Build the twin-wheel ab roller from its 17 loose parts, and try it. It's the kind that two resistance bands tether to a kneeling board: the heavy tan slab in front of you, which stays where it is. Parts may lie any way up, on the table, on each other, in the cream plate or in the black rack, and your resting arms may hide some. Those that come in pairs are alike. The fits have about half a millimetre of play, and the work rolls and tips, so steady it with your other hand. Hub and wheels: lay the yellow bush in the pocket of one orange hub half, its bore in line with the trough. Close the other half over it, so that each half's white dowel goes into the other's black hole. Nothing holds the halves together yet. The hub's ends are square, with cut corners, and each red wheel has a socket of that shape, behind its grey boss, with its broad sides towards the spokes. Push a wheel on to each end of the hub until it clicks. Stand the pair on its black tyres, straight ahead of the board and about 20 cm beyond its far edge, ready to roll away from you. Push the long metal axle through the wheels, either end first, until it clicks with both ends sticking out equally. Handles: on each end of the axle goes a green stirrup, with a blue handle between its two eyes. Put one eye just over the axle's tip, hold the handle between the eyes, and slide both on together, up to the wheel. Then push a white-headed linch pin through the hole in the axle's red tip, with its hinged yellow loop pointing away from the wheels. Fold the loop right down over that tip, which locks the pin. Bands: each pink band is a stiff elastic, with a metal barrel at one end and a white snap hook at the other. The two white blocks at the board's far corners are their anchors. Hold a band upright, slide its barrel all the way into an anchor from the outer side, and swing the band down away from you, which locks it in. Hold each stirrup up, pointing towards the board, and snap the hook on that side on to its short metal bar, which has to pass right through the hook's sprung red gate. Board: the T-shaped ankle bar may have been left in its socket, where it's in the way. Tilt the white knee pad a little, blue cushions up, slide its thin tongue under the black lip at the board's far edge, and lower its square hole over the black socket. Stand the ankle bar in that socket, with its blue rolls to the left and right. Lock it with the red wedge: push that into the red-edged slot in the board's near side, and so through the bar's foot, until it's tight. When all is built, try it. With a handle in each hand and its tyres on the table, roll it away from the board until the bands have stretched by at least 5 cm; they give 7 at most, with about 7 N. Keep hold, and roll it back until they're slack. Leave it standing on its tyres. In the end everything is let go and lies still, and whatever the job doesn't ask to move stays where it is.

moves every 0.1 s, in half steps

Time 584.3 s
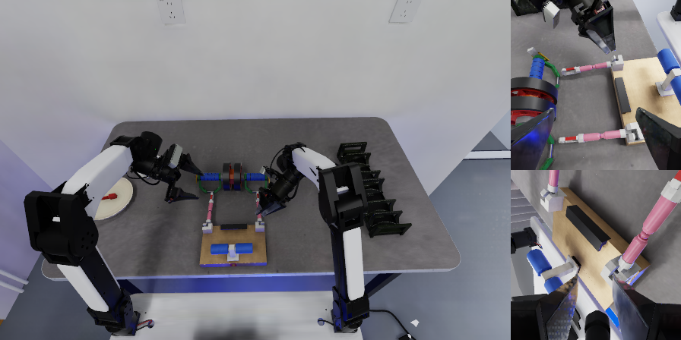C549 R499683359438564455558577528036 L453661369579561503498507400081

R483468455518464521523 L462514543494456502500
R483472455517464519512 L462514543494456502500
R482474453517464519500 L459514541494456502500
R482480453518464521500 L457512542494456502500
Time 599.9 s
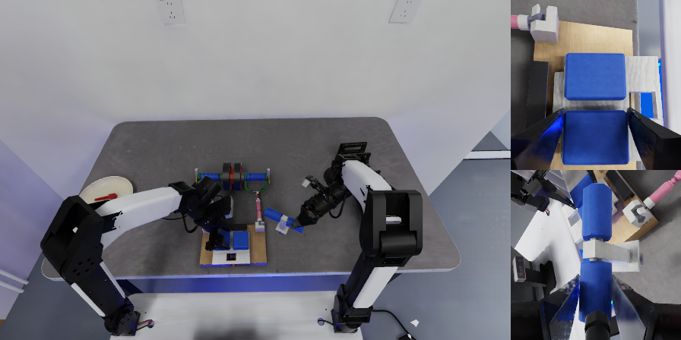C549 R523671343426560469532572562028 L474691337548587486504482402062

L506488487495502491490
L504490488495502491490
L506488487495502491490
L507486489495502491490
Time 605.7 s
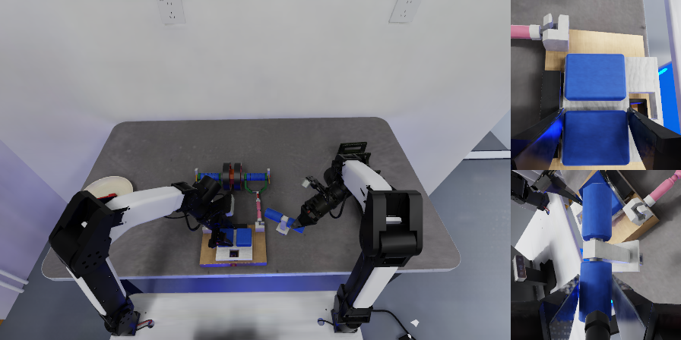C549 R523671343426560469532572562028 L476693341553584488501486401062

L487506500508496506490
L488504502502496506490
L491502499
L492502496
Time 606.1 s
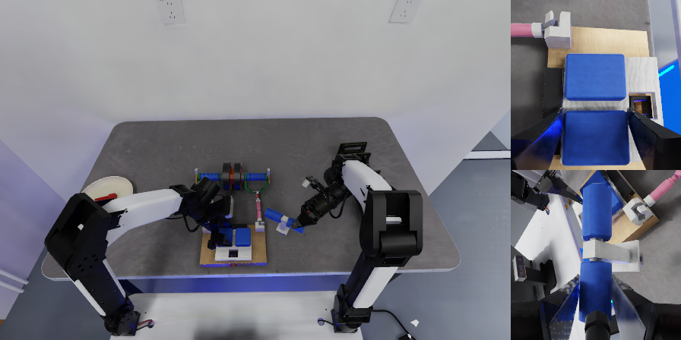C549 R523671343426560469532572562028 L476694342553585491502489401062

L493502498
L493502498
L492502496
L492502496
L493502498
L493502498
L492502496
L492502496
L492502496
L493502498
L493502498
L492502496
L492502494499496504490
L492504494501496504490
L491504492503496503490
L493506492508496504490
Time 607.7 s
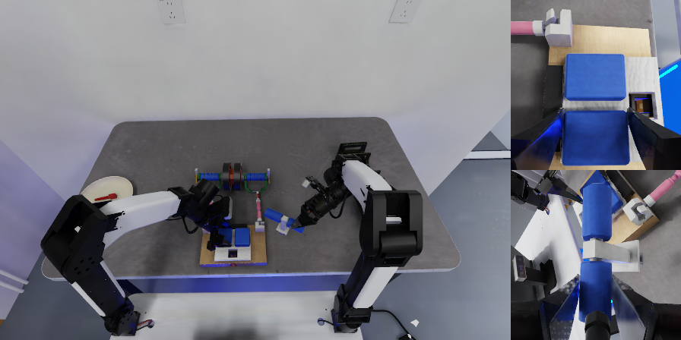C549 R523671343426560469532572562028 L475694342553585495503492400062

L495510491512498504490
L497512491515498506490
L498514494517500507490
L495510498510500505490
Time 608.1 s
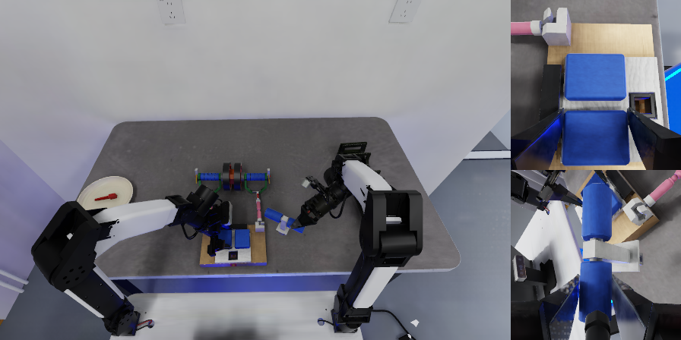C549 R523671343426560469532572562028 L475695341552585502504500400062

L495506498
L495508498
L495508498
L495508498
L495506498
L495506498
L495508498
L495508498
L495508498
L495506498
L495506498
L495508498
L495508498
L495506498
L497504499501500502490
L502500499500500500490
L502500499500500500514
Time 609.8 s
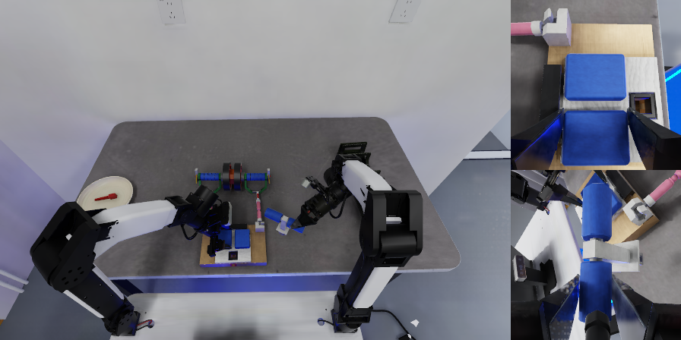C549 R523671343426560469532572562028 L475695341553585503504501400062

L502500499500500500509
L502500499500500500505
L510492492498502494500
L508492493498502494500
L508492493498504494500
L508492493498504494500
L508492493496502495500
L510492492
L508492493
L508492493
L508492493
L510492492498504494500
L508492493
L508494493
L508494493
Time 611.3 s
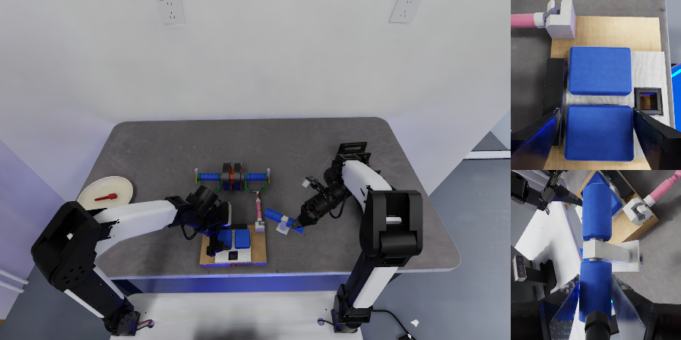C549 R523671343426560469532572562028 L474697342550586504505502400070

L508494493
L508494493
L508494493
L501480491
L492470488497502497500
L476460491496494499500
L467454497492488501500
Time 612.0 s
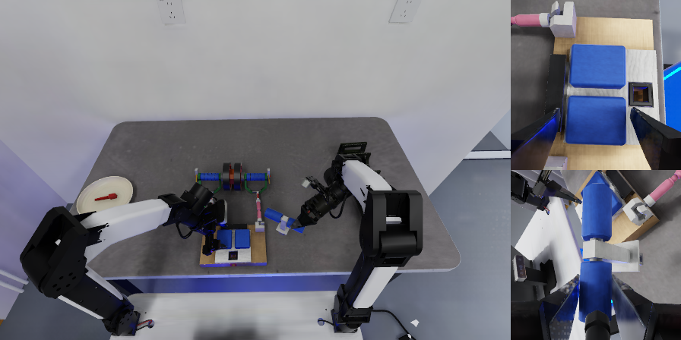C549 R523671343426560469532572562028 L471693341551586504507501400070

L457458504487476500500
L453468505484466501500
L453476505482462502500
L452478508482460504500
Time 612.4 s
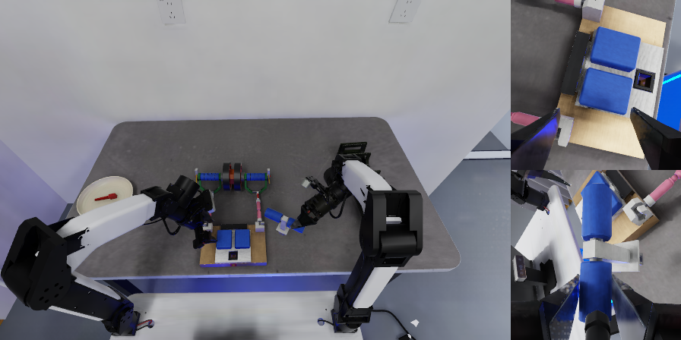C549 R523671343426560469532572562028 L463687343548587507527493404070

L452480508482458504462
L451480506482458504462
L452480508484458501477
L450482509484458501500
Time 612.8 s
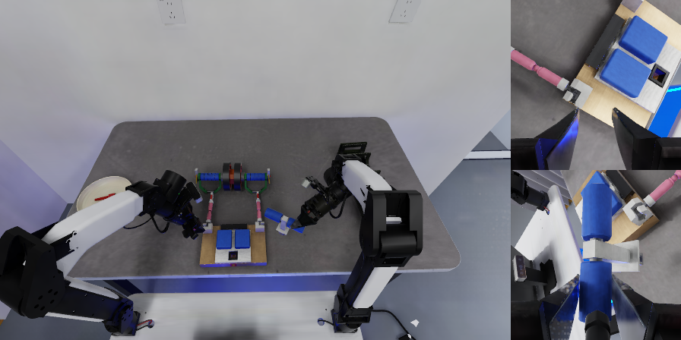C549 R523671343426560469532572562028 L452683345542590511555484418032

L450484509484458501500
L452484508484458503500
L452484508486456503500
L452486508485456501500
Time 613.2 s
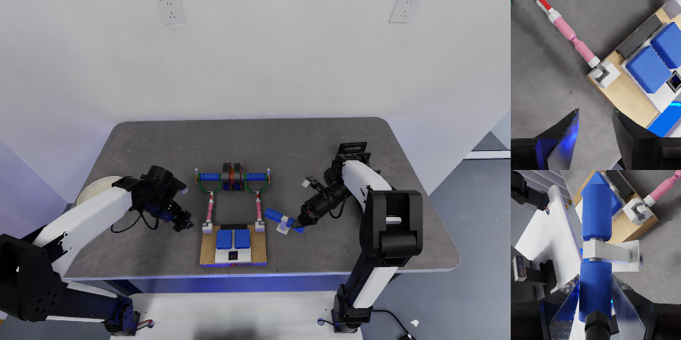C549 R523671343426560469532572562028 L443681347536592513576479439032

R483490493500492500490 L450486509485456501500
R466480488500486500490 L450488509485458501500
R447474480498480501490 L456488507487462500500
R437472475498478501490 L462490507490464501500
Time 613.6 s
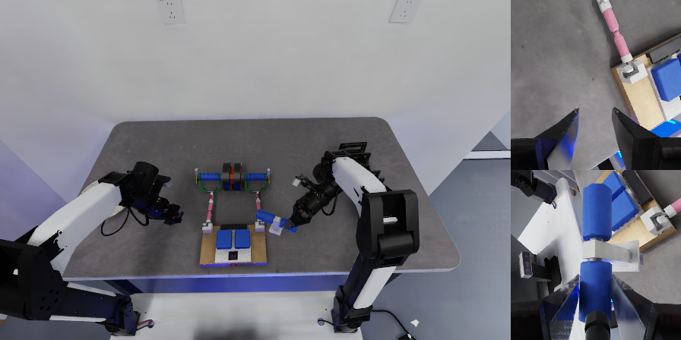C549 R516667341431561462526571566028 L434679349531594515590476463032

R442476478498480501490 L470492506492472501500
R440484478497480503490 L468492507492472501500
R433492477496476501490 L467494507492470501500
R437494477497478503490 L468494507492472501500
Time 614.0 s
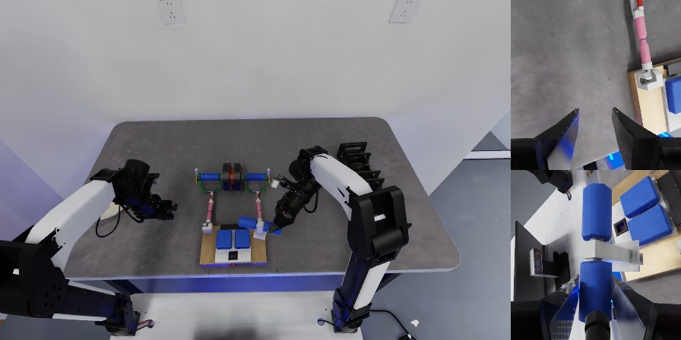C549 R504665336438561451515571569028 L428679351527595515595475482032

R437502477497478503490 L468496507492470501500
R433510478498478501490 L466496505492468501500
R437512482499480503490 L468496505492472501500
R439522483499480503490 L465496508491468499500
